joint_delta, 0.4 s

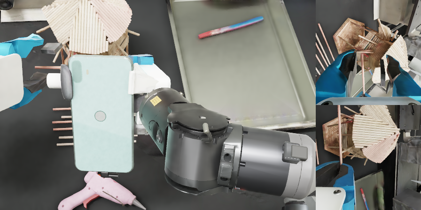R joints 72 78 -62 -46 61 135, 298 -39 183, 74 8 -67, 67 -9 73, 3. L joints -10 58 -50 -13 40 49, 326 101 190, 64 -40 -65, 68 -8 72, 28. Camera 5 32 697, 39 -18 -90, -19 -98 11

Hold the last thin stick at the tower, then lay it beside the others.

R501498501499502502497 L499507509498490509472
